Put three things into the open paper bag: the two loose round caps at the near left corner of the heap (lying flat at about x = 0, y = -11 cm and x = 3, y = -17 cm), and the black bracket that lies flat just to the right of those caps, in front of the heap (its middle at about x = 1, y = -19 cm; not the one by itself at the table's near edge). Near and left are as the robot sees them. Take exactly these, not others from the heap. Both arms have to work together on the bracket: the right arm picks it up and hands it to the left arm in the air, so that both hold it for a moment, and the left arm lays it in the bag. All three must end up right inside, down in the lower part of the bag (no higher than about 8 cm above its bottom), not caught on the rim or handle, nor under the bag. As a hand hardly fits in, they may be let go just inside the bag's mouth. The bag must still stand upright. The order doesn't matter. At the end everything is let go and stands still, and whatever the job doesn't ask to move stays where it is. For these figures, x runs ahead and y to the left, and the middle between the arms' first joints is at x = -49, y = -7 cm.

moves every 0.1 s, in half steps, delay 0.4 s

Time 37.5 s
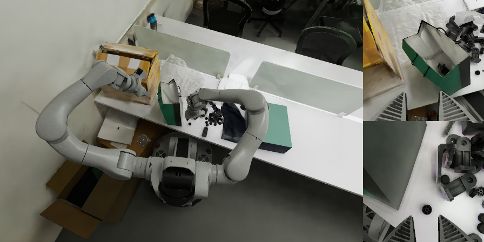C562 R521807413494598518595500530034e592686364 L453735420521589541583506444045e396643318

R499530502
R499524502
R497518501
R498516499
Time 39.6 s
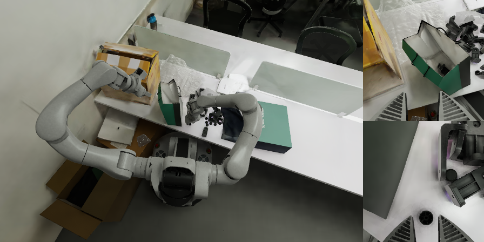C562 R521823414494598517596500529034e590696367 L453735420521589541583506444045e396643318

R501508503
R501510503
R499510502
R499508502
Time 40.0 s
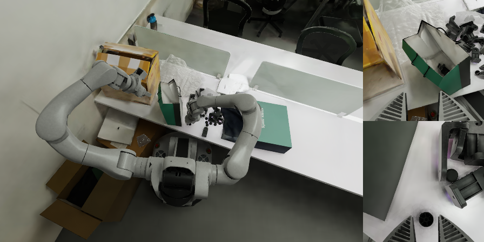C562 R521825414494598517596500529034e589697367 L453735420521589541583506444045e396643318

R498508504
R499506502e500514500
Re502512501
hold
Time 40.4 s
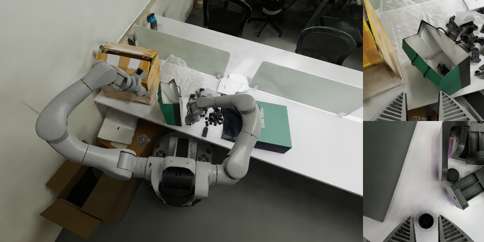C562 R521826414494598517596500529034e589699367 L453735420521589541583506444045e396643318

hold
R497496501
hold
hold
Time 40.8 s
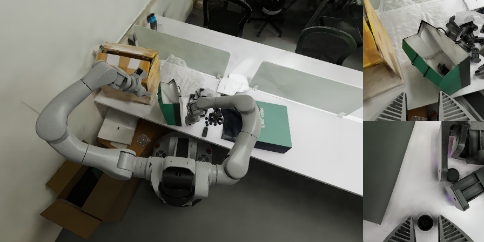C562 R522828414495598517596500529034e589700367 L453735420521589541583506444045e396643318

hold
hold
R499500502498500499466
R499500502498500499466
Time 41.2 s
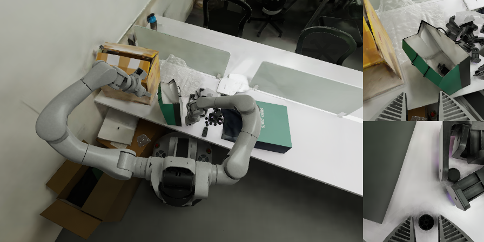C562 R521827414495598517596500529034e589700367 L453735420521589541583506444045e396643318

R499502497499502502481
R498502495499502502481
R499500497500500500481
hold
hold
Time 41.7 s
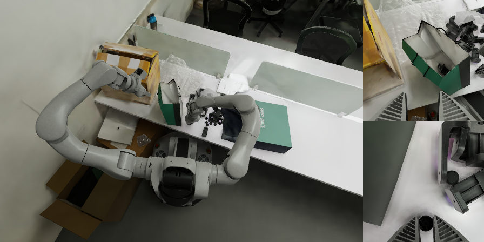C562 R521827415495598517596500529020e589700367 L453735420521589541583506444045e396643318

hold
hold
R503474495
R504448488
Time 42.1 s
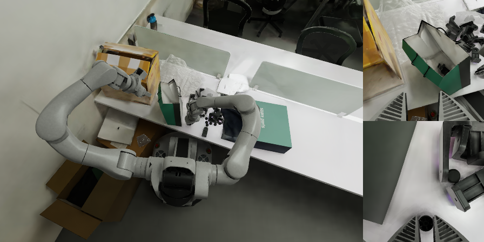C562 R521827415495598517596500529020e590698367 L453735420521589541583506444045e396643318

R499412493502498501490
R495388497505494503490
R492378507507492504490
R487378511510490503490e520446475
R485380515510490503490e515448476
R485384510507490504490
